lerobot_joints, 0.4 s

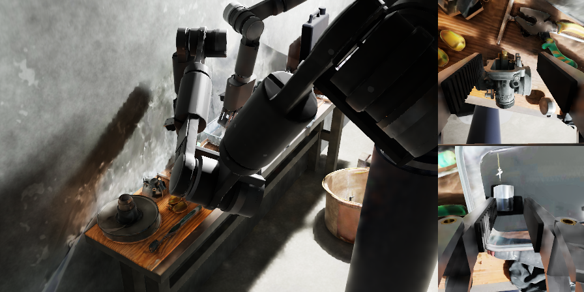R joints -16 90 -9 -62 68 71 76, 520 -111 37, 21 -2 -98, -14 -99 -1, 31. L joints -122 -95 146 -89 -24 101 -84, 502 99 79, 10 -14 -99, 38 -91 16, 59. Camera -120 886 774, 47 -69 -55, -83 -56 0
{"right_j1.pos": -15.8, "right_j2.pos": 90.2, "right_j3.pos": -9.5, "right_j4.pos": -62.2, "right_j5.pos": 67.7, "right_j6.pos": 71.1, "right_j7.pos": 76.4, "right_grip.pos": 41, "left_j1.pos": -122.3, "left_j2.pos": -94.8, "left_j3.pos": 145.6, "left_j4.pos": -89.0, "left_j5.pos": -24.2, "left_j6.pos": 100.7, "left_j7.pos": -84.1, "left_grip.pos": 79}

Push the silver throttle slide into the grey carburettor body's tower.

{"right_j1.pos": -16.0, "right_j2.pos": 89.9, "right_j3.pos": -9.7, "right_j4.pos": -62.4, "right_j5.pos": 67.7, "right_j6.pos": 70.7, "right_j7.pos": 76.4, "right_grip.pos": 43, "left_j1.pos": -121.3, "left_j2.pos": -94.7, "left_j3.pos": 146.2, "left_j4.pos": -86.6, "left_j5.pos": -23.4, "left_j6.pos": 97.8, "left_j7.pos": -82.8, "left_grip.pos": 78}
